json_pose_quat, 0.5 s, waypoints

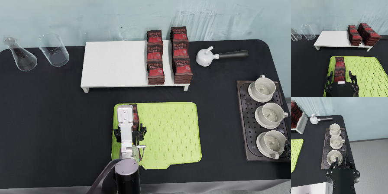R 351 -446 106, 73 -5 -68, -7 -100 0, 28. L 411 79 69, 75 7 -65, 9 -100 0, 69. Camera 149 1 862, 43 3 -90, 3 -100 -2
{"right": {"position": [0.351, -0.446, 0.106], "rotation": [0.016, 0.916, -0.032, 0.399], "gripper": 0.028}, "left": {"position": [0.411, 0.079, 0.069], "rotation": [0.018, -0.909, -0.043, -0.415], "gripper": 0.069}}

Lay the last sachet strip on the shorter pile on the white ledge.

{"right": {"rotation": [0.015, 0.916, -0.032, 0.399]}, "left": {"position": [0.410, 0.079, 0.023], "rotation": [0.021, -0.899, -0.040, -0.436]}}
